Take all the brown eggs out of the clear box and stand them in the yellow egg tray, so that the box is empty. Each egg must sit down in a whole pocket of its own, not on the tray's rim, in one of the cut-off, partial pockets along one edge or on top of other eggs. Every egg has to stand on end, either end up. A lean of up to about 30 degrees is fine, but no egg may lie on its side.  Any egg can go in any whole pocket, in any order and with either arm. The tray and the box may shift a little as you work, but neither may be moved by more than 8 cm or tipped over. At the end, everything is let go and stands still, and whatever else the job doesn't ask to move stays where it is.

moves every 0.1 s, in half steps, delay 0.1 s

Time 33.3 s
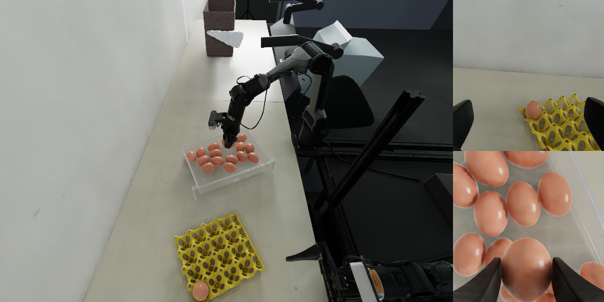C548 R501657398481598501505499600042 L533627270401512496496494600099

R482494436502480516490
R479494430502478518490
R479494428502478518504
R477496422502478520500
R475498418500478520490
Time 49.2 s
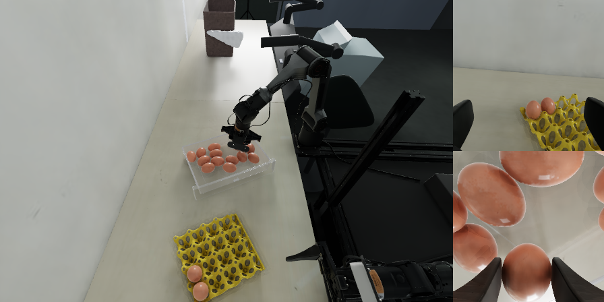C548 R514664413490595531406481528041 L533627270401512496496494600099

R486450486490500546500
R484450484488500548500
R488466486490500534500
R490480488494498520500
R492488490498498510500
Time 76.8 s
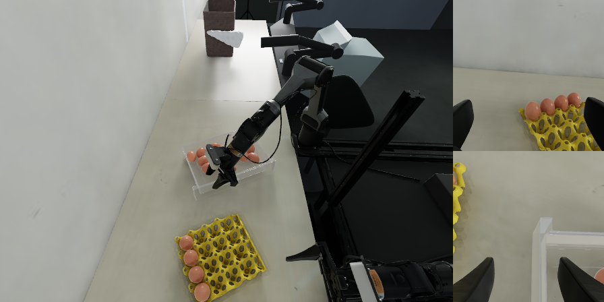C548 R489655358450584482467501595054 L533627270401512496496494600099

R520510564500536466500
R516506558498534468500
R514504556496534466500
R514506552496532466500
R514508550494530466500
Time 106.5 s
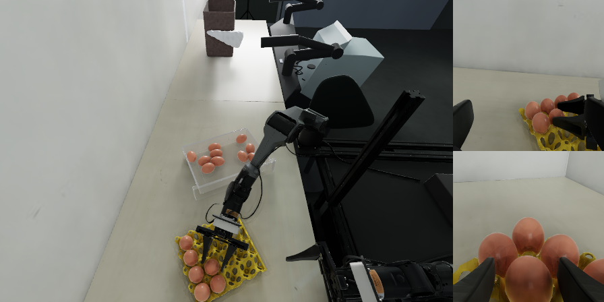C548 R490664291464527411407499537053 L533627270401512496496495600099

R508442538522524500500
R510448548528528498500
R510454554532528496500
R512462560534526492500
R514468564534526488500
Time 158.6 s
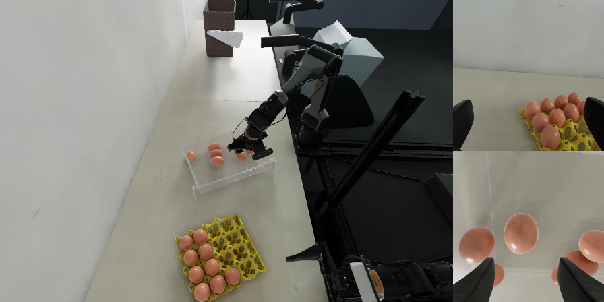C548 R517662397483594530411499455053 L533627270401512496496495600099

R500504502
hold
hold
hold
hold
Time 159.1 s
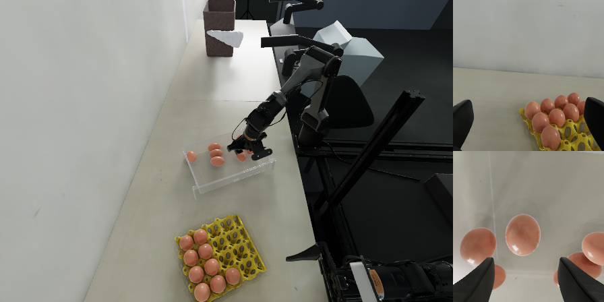C548 R517662397485594531411500455053 L533627270401512496496495600099

R498522504496500500500
R496542510492502500500
R494562512486502500500
R494572510482502502500
R494564506486502500500
R496554504492502498500
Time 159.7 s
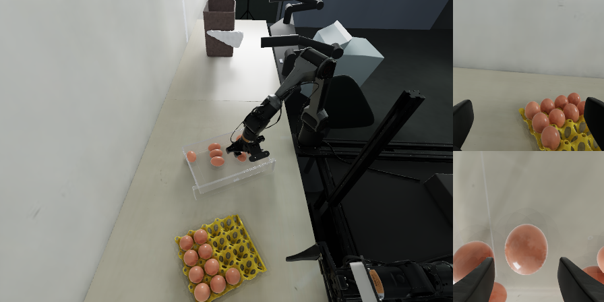C548 R516672400486596524409498458053 L533627270401512496496495600099

R496540500496502496500
R500530502
R500518500498500498481
R498510498498500500481
R498504496498498500490
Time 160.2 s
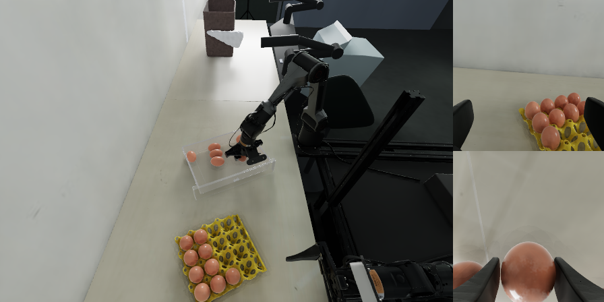C548 R516677401490596525409501459041 L533627270401512496496495600099

R498502496498498502493
R498486494496500508494
R498470490492500514494
R498454488486504524490
R498442488482508532490
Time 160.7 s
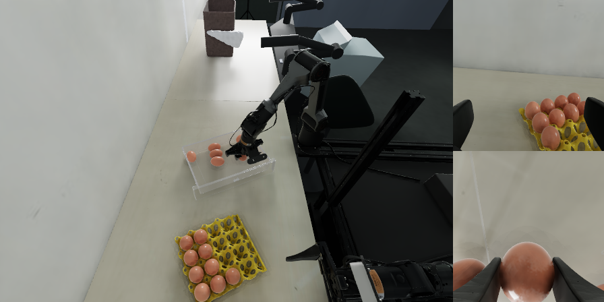C548 R516673401484596521408493460041 L533627270401512496496495600099

R496442486478512534504
R494444486478512536500
R492446486478512536490
R492448484476514536490
R490448482474512534504
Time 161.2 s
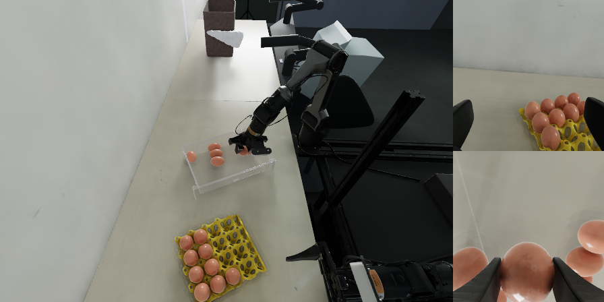C548 R515664399466594511409471471041 L533627270401512496496495600099

R490448482472512532500
R492464486480508524490
R496478490488504514490
R498488494494500508504
R498490494496498506500
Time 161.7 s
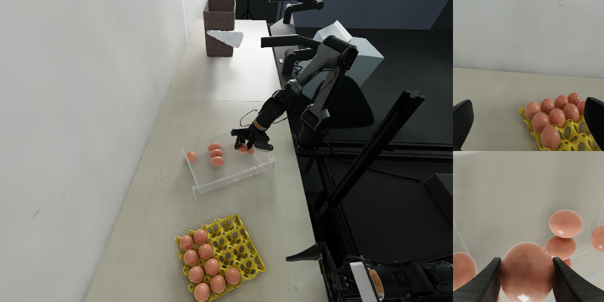C548 R515659397456590503412457480041 L533627270401512496496495600099

R498492494498498506490
R498492494498498506490
R498492496498498504504
R500494496
R500498498500500502490
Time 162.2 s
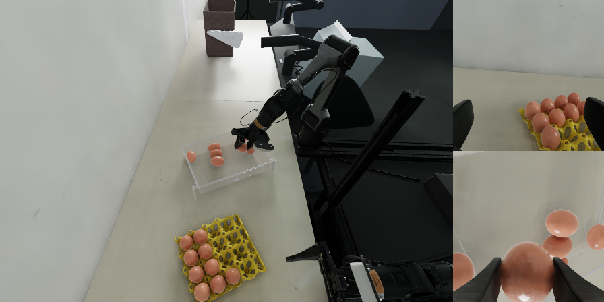C548 R514658397453588502413455481041 L533627270401512496496495600099

hold
R500500500500500500504
hold
R500500500500500500490
R496498468494496502490
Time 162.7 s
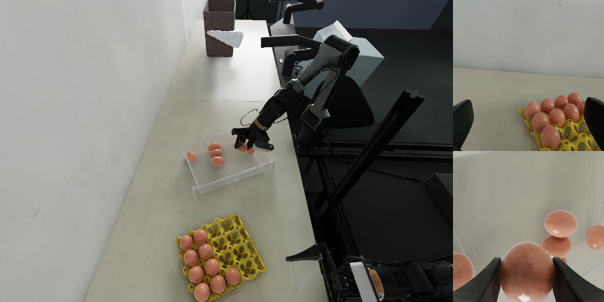C548 R514658396453588502413454480041 L533627270401512496496495600099

R492494438488490506504
R490494442488492506500
R484494434484494508490
R483496424480496506490
R481494412476496508504
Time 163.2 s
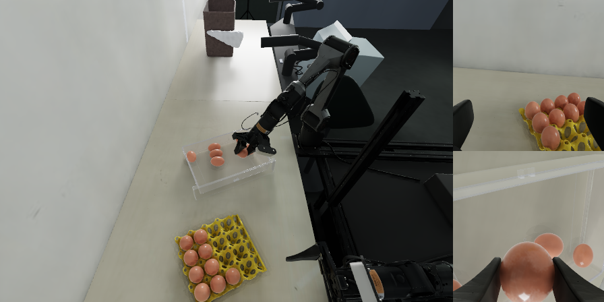C548 R513657383449586490417448480041 L533627270401512496496495600099

R484496438484496506500
R484496436482498504490
R485496428480498502490
R483494412474498504504
R486496436480500502500
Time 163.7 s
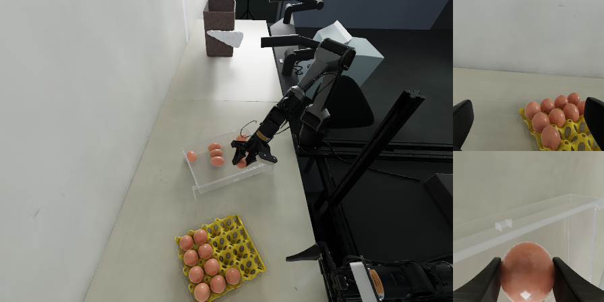C548 R511656370447582479419444484041 L533627270401512496496495600099

R486496434476502500500
R485498426476500500490
R483496414470500498490
R483494406466502498504
R481494404464502496500
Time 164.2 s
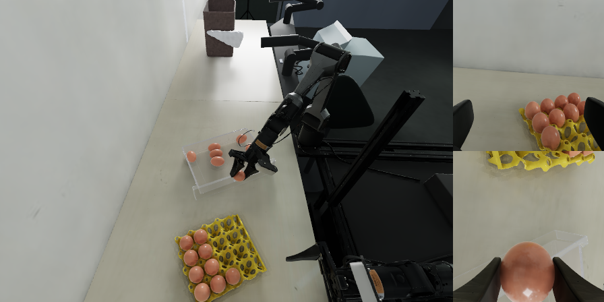C548 R509655356447577464419442494041 L533627270401512496496495600099

R483496410466502496490
R483496412466504496490
R483494410464502494504
R485494420468502494500
R485494418464502492490
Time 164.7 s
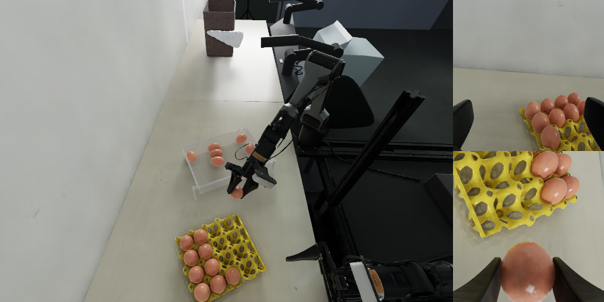C548 R506655337448568448417445510041 L533627270401512496496495600099

R485496412464502492490
R487496426468502494504
R487496424466504492500
R485496418462506490490
R486496438470506492490
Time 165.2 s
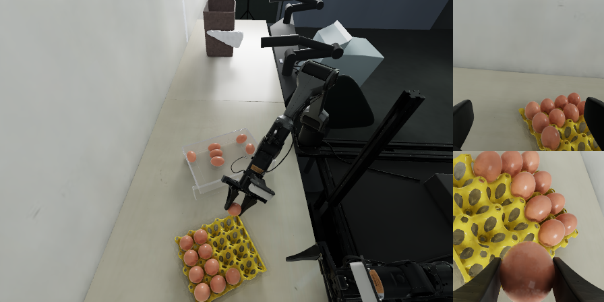C548 R504656323451558436415452521041 L533627270401512496496495600099

R488498436466504488504
R487500430462504486500
R485504422456502480490
R487506422456500478490
R491510426458498476504
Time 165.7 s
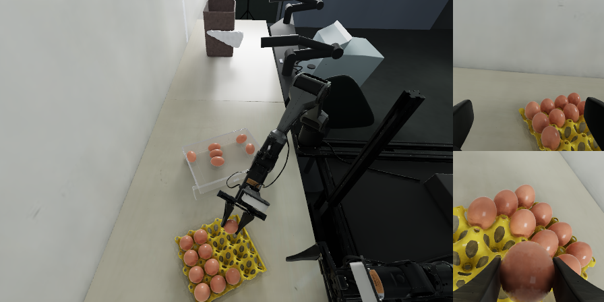C548 R501658308455545423411471535041 L533627270401512496496495600099

R493512432460496476500
R492518440462494476490
R494520450468494476490
R496518458474494480504
R492518472482496486500
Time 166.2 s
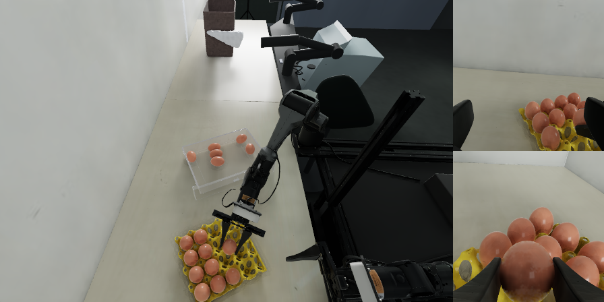C548 R502663297464534413407494536041 L533627270401512496496495600099

R490516480488498492490
R490514488492498494490
R490512490494500496504
R490508492
R492510494496500498490
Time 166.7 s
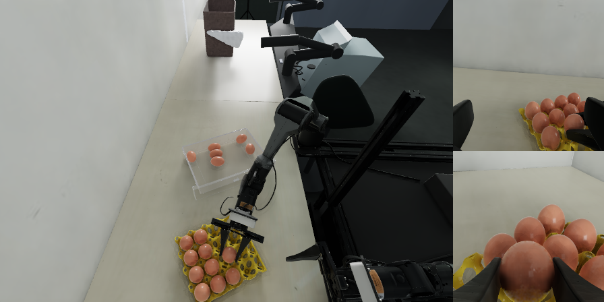C548 R501666294466532412407499535041 L533627270401512496496495600099

R492512494
R492510494498500500504
R492506496
R494500498498500500490
R494498498
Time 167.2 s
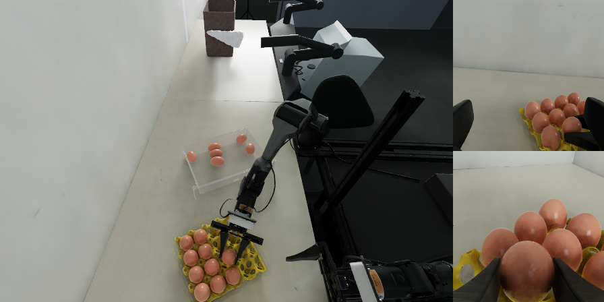C548 R501668294466532411406500535041 L533627270401512496496495600099

R494498498498500500504
R494498498
R496500500500500500490
hold
R498500500500500500504
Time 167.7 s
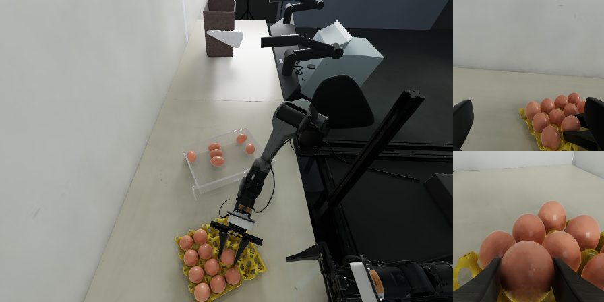C548 R500667293466532411406500535041 L533627270401512496496495600099

hold
R500500500500500500490
hold
R500500500500500500504
R500500500500500500514
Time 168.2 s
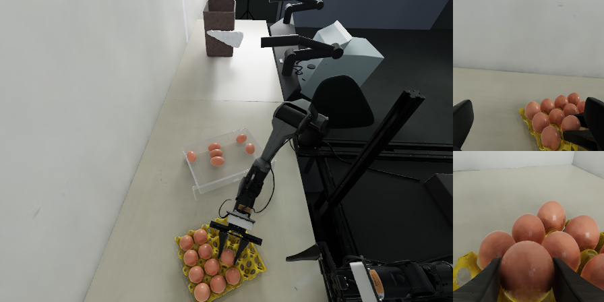C548 R500667293466531411407500535041 L533627270401512496496495600099

R500500500500500500510
R500498500
hold
R502478508504504502500
R504460516506508504500
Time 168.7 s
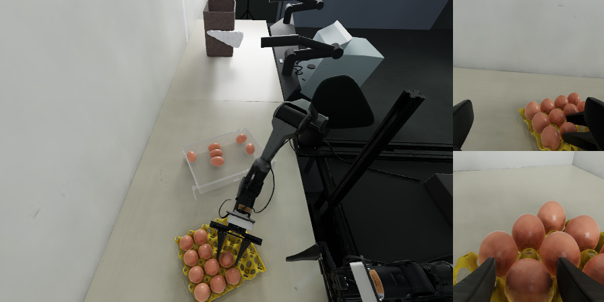C548 R500667293466531411407500536051 L533627270401512496496495600099

R508448530518514504500
R508444540526522502500
R512452550534524498500
R516458556536526494500
R516468562538524488500
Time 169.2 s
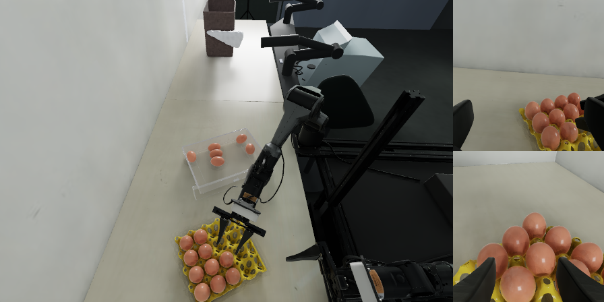C548 R501653302454545424413492548051 L533627270401512496496495600099

R518472564538524484500
R516488546528516488500
R514500528516508492500
R510506512508502496500
R510506508506500498500
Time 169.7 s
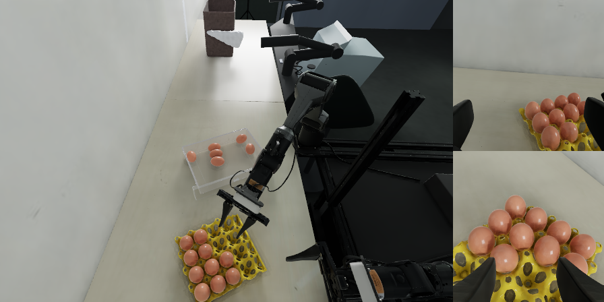C548 R502650308450556434417489554051 L533627270401512496496495600099

R510504506
R510504506
R508504504
R504502504
hold
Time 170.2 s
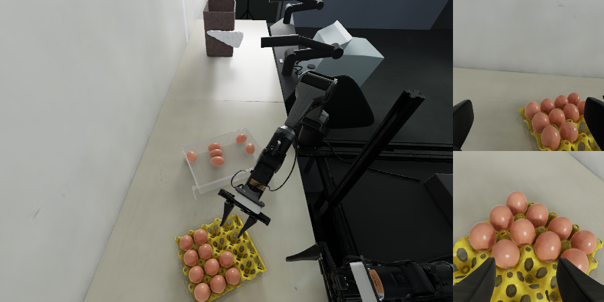C548 R503651309451558435416489554051 L533627270401512496496495600099

hold
hold
hold
hold
R504504530506504496504
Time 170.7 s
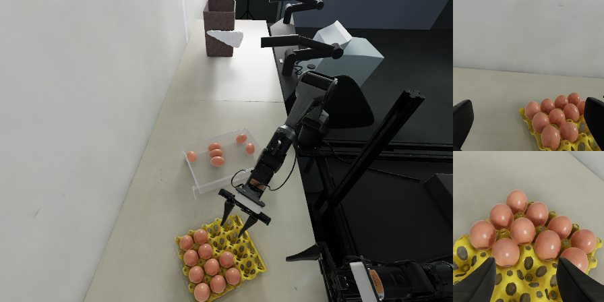C548 R503650309451558435416489554051 L533627270401512496496495600099

R508508560512506496500
R506506556512506496500
R502506566514508496500
R501508576518510496500
R503510588520510496500
